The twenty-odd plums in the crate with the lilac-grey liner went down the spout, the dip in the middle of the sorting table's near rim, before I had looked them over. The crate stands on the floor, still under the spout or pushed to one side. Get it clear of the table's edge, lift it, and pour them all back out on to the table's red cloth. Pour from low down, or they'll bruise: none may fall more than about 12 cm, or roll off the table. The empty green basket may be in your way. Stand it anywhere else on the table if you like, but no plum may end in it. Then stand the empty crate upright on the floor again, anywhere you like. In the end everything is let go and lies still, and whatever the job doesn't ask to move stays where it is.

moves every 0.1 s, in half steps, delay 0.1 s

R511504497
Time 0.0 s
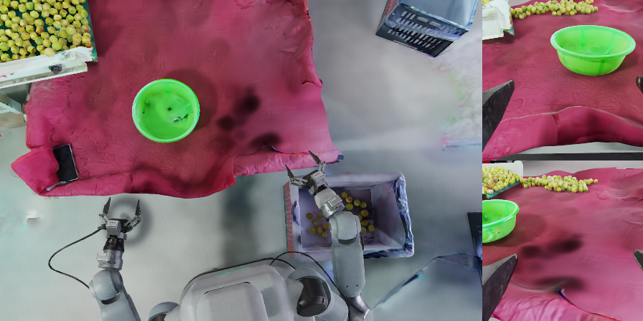C580 R555827311453526584587502549101e603836162 L400827275508527596600500492101e421839122

R523508491
R554522482497500497500e529448464
R577532474495498495500e536432455
R606550464492500490494
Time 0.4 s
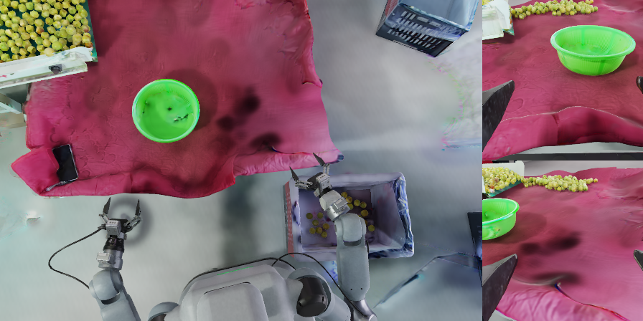C580 R561829308451526583587501550101e605831158 L400827275508527596600500492101e421839122

R625556459490502491494
R637560453488504491491
R641562452488506491494
R641562452486508490493
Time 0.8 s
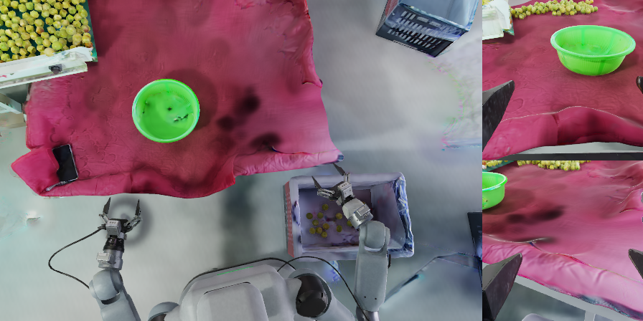C580 R584839299452534581586499551093e608821149 L400827275508527596600500492101e421839122

R641562452486510490495
R638560451484512490493
R638560450482512491495
R636558449480514491492
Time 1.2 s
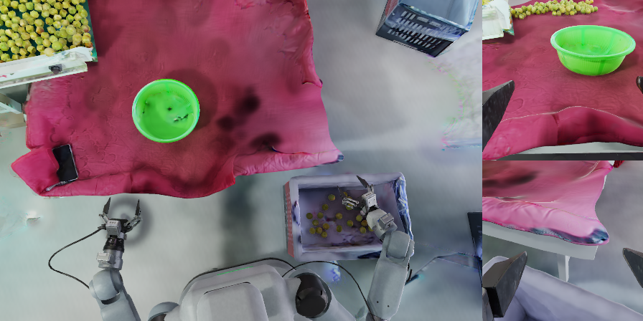C580 R611851289460546579589499546085e610814145 L400827275508527596600500492101e421839122

R638560450478518490494
R634558449475520492492
R635556447473522491494
R635554445469524492492
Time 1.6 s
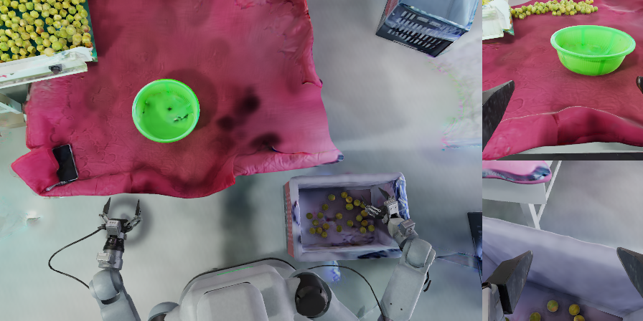C580 R638863279473561575594500534076e614807146 L400827275508527596600500492101e421839122

R635552445467526492494
R628544449469528492492
R618540449468528494495
R594530459472522495495e535454527
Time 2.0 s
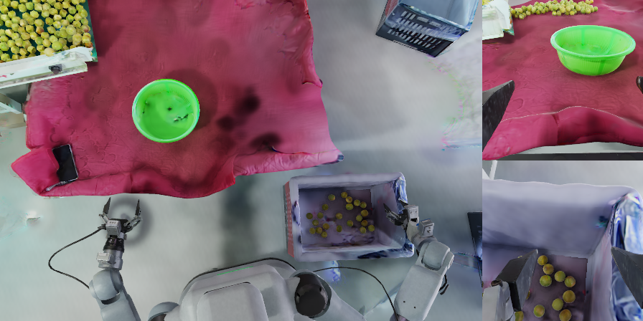C580 R664874268489577562599502516067e620800150 L400827275508527596600500492101e421839122

R576520469477518494500e531454526
R549514477484512496500
R529510484490508498500
R515504491494506499500
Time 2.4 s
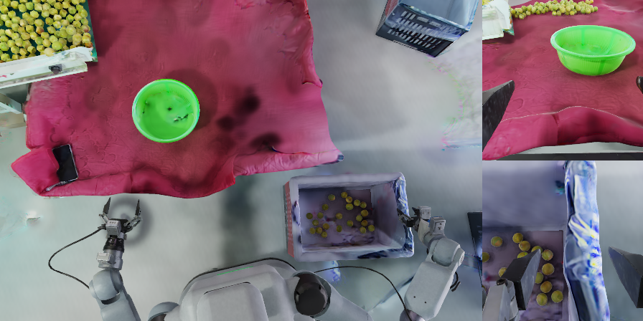C580 R677878263497586552600500505064e625794154 L400827275508527596600500492101e421839122

R505500497e507482504
Re505484503
hold
hold
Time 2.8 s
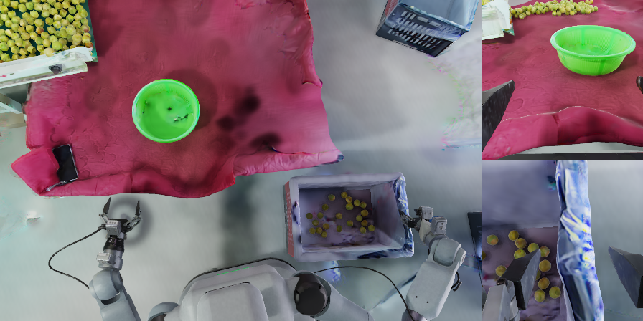C580 R679878262499586550600500502064e626792154 L400827275508527596600500492101e421839122

hold
hold
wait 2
R501510502
R504518501
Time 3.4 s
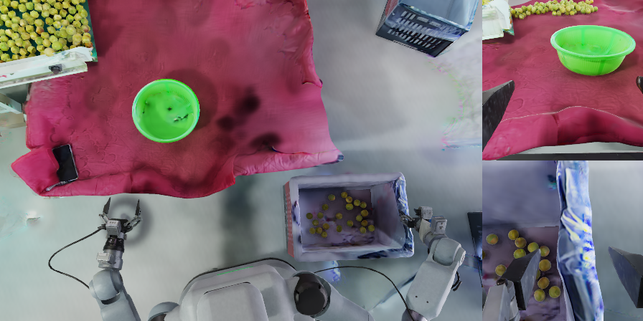C580 R679878262499587550600500503064e626792155 L400827275508527596600500492101e421839122

R506538499
R510556500e512500519
R509578498500500502477e514506526
R508592492498500501477
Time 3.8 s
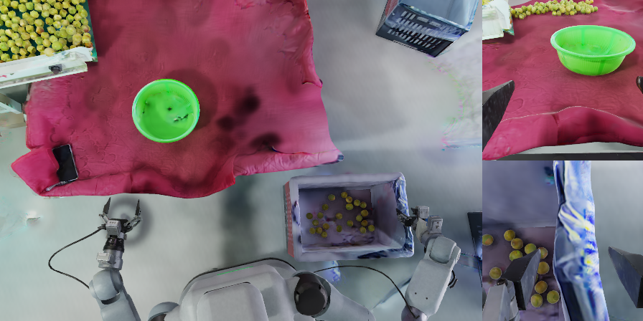C580 R679887263498586551600500504060e627793157 L400827275508527596600500492101e421839122

R508584492500502502477
R505570497500502500488
R504548499500502500479
R502530500500500500483
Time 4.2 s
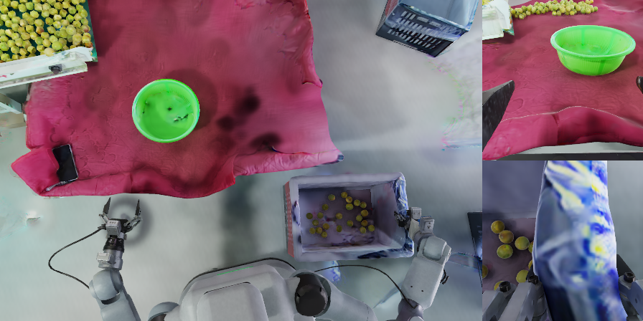C580 R680902262498586550600501503032e628798162 L400827275508527596600500492101e421839122

R504512501500500500489
R502504500
hold
hold
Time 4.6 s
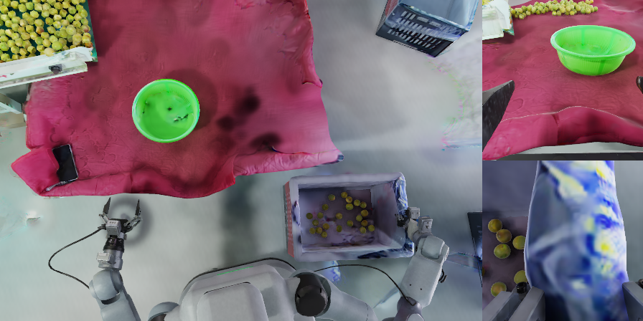C580 R680905262498586550600501504018e628800163 L400827275508527596600500492101e421839122

hold
R506500501500500500483
R511500505499500498483
R519500521499496498489
R524500535500492500489
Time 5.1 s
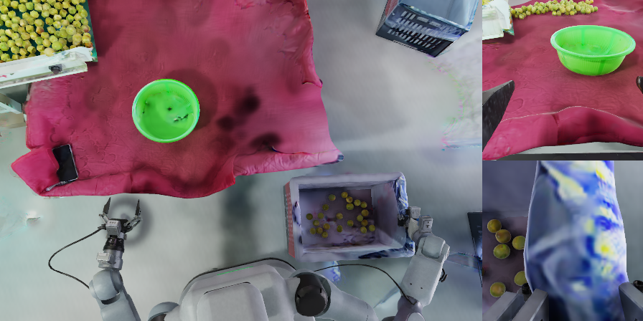C580 R681905263498587550600500504013e629799164 L400827275508527596600500492101e421839122

R536502548500488500489
R500500500500500500490
R500500500
R506496508
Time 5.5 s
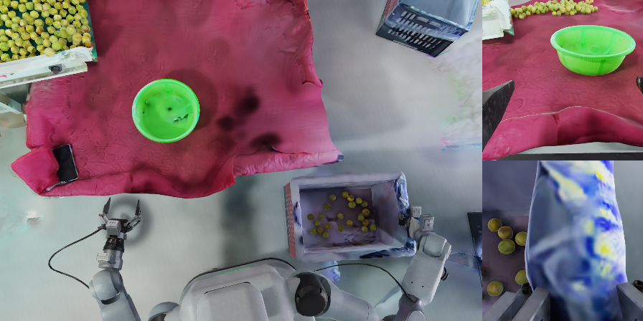C580 R681904263497587549600500505013e629799165 L400827275508527596600500492101e421839122

R501498502
R498496501e499500498
R498496501
R500496502
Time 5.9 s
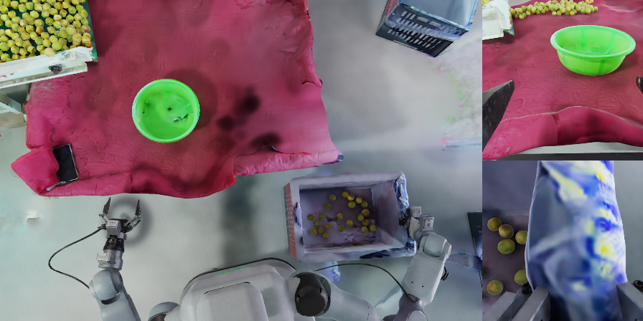C580 R681904263497587549600500505013e629799165 L400827275508527596600500492101e421839122

R500496502
R500496502
R505492503
R512488503
R519472505501500496490
R527456507502500492490
R534436511503500488490
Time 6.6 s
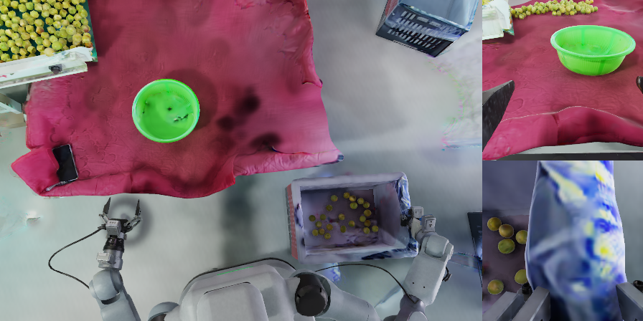C580 R684902262499587549600498506013e629797165 L400827275508527596600500492101e421839122

R538424512506500485490
R540410512507500481490
R542400512505500479490
R539398516505500479490
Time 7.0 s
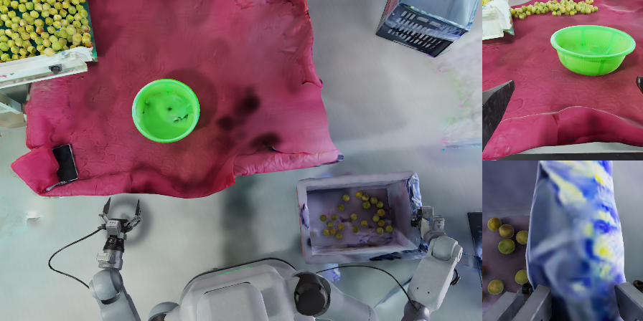C580 R692888262509586550599486506013e629792161 L400827275508527596600500492101e421839122

R535402515505500479490
R528416511505500481490
R522426510504500483490
R518432509504500484490e497466489
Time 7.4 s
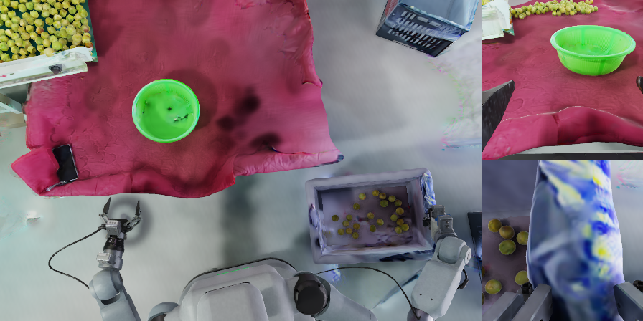C580 R699871263522583551596471506013e628786157 L400827275508527596600500492101e421839122

R520434509504500484490e498464491
R520438509504498484490
R518440509503498486490
R518440509503500486490
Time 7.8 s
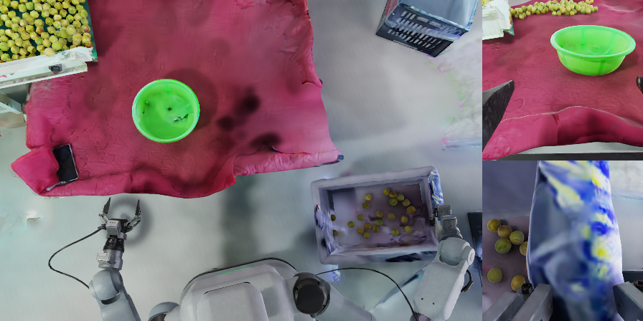C580 R703861264530580551592461506013e627781154 L400827275508527596600500492101e421839122

R518440509504502484490
R517442506504500484490
R517444508504500484490e494478490
R519444507504500484490e494480490
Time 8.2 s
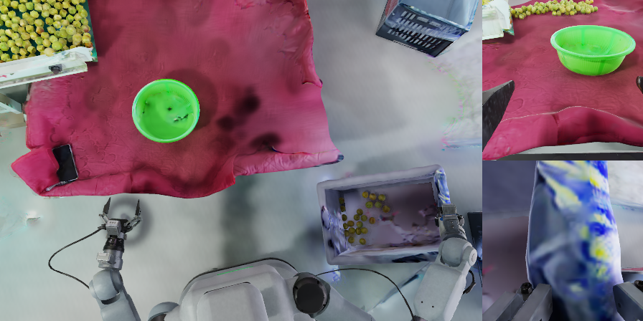C580 R706851264539577551587452506014e626778152 L400827275508527596600500492101e421839122

R521442507504500483490
R526436504505500479490
R525430506506500475490
R521426515505496479490
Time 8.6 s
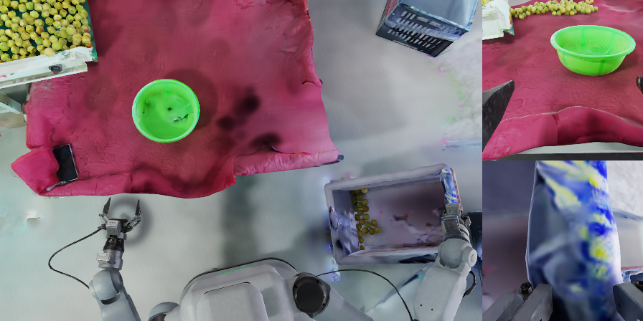C580 R710842264548571552580441506014e624775150 L400827275508527596600500492101e421839122

R516424527506490485490
R513426540505486487490
R514428551506484485490
R514438551506486485490e512516517
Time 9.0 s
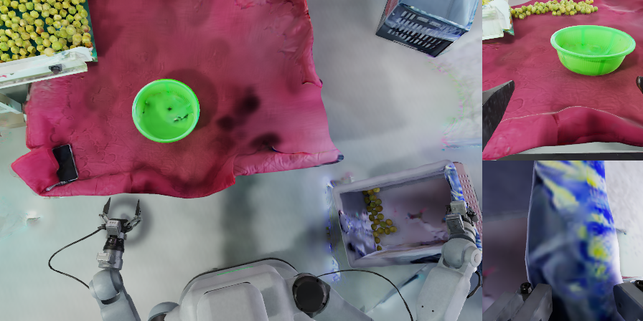C580 R711831269550565557573433512014e624773150 L400827275508527596600500492101e421839122

R514448543507490489490e511524515
R509464531508494494490
R506470524505494495490
R508474516505498495490
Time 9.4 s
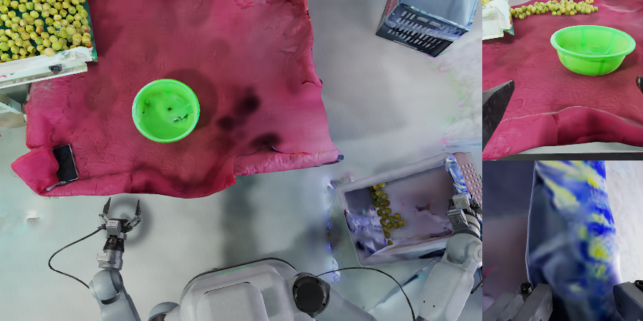C580 R712826276549562561569429516014e626775153 L400827275508527596600500492101e421839122

R510476509505500497490e501510502
R509478504
R509478506
R509478506505502497490
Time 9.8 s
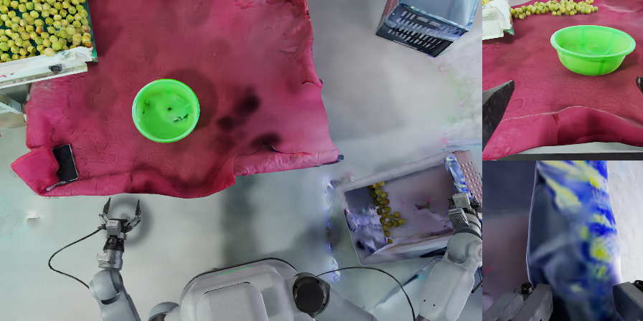C580 R712826276549562562568429517014e627776154 L400827275508527596600500492101e421839122

R509478506505502497490
R505482505
R501490504
R501496502
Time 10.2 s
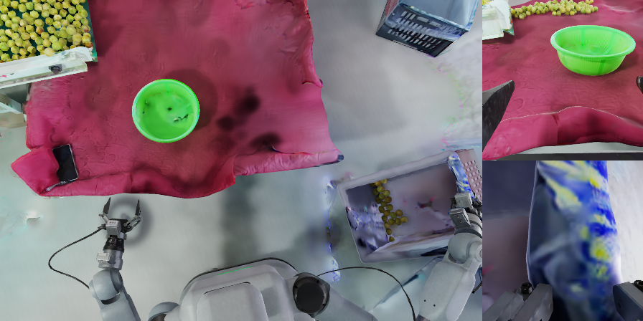C580 R713823277550560562568428515014e627776154 L400827275508527596600500492101e421839122

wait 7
R499498506500498498490
R500496510
R500490525501492496490
R499486537501490494490
R499482553502486490490e516514529
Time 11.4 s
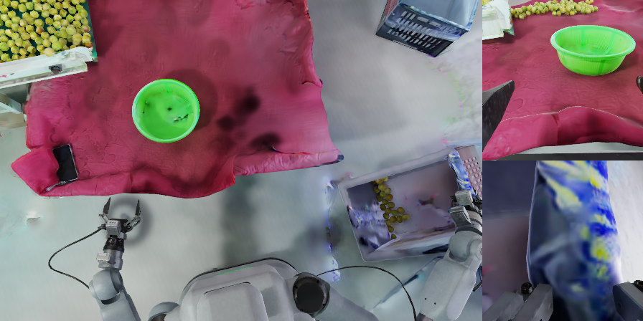C580 R713821281549558564566426517013e628776156 L400827275508527596600500492101e421839122

R500482566503484488490e520516536
R498486584505480489490
R497492596505478489490
R496496610505476487490
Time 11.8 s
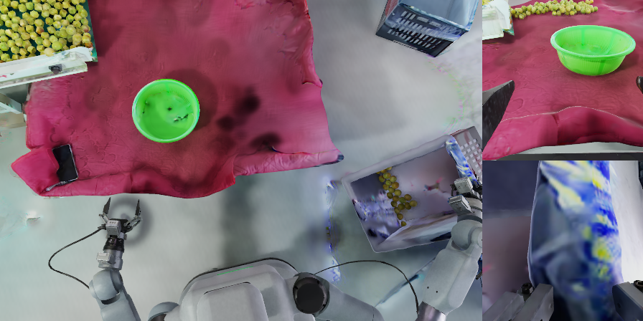C580 R713817296545553572557421522013e632778165 L400827275508527596600500492101e421839122

R497498621508474485490
R495498629508474485490
R495498629507474487490
R496492625509474488490
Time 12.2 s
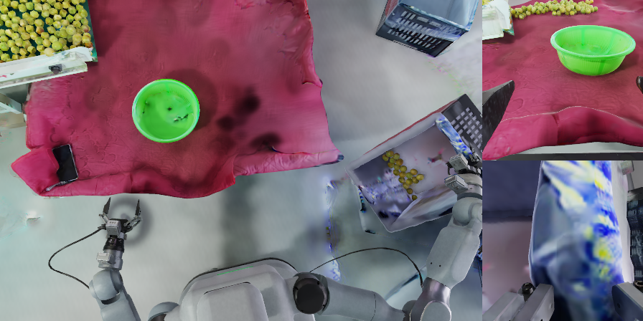C580 R710816322534545583543414528013e637778183 L400827275508527596600500492101e421839122

R497486623509474488490
R492466615509476490490
R488452606508476492490
R478428591510478494490
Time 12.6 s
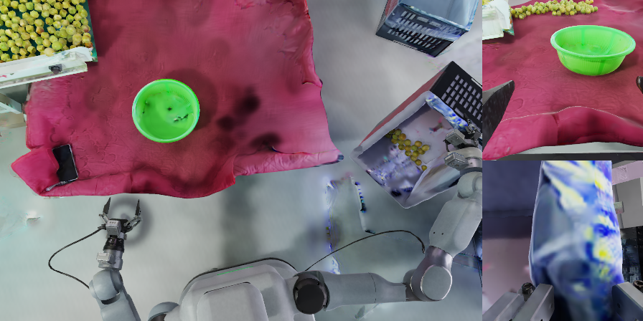C580 R706811348519538591530410531013e639777206 L400827275508527596600500492101e421839122

R472412580507482496490
R462392563507484498490
R454380554508484500490
R441372545508484502490
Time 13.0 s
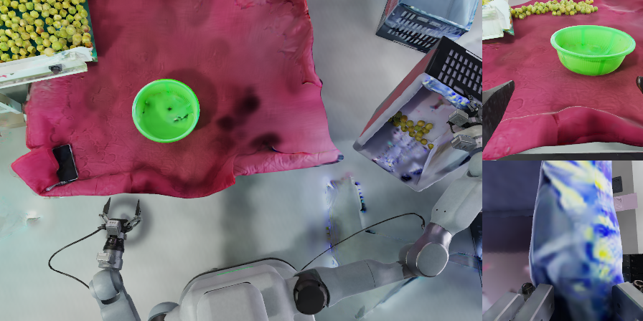C580 R698795363507536593522408533013e636774223 L400827275508527596600500492101e421839122

R434372541508486502490
R426372533506486501490
R421372530506486501490
R413372526504486501490
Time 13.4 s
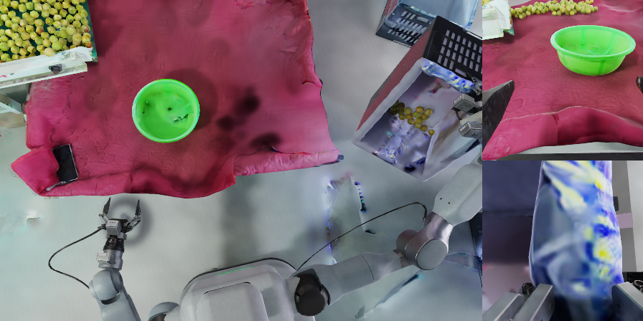C580 R686773370498535594519408535013e633770231 L400827275508527596600500492101e421839122

R410372523504486501490
R403374519504484501490
R399378516503484503490
R396384513503486503490e482450516
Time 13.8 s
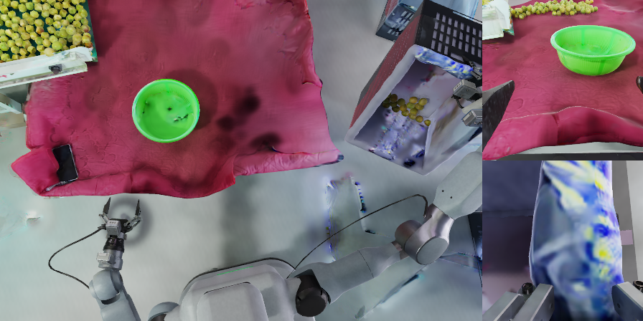C580 R669752373489536593516409537013e630763237 L400827275508527596600500492101e421839122

R392390511504486501490e480450514
R383400508502482499490
R377408507500480498490
R371416503500480500490
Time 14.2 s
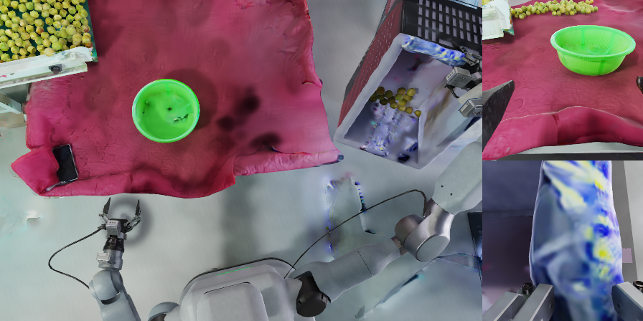C580 R649733375479536591514409539013e626754241 L400827275508527596600500492101e421839122

R367416504502480500490
R359428502502478500490
R357438502502478500490
R357450504500478500490
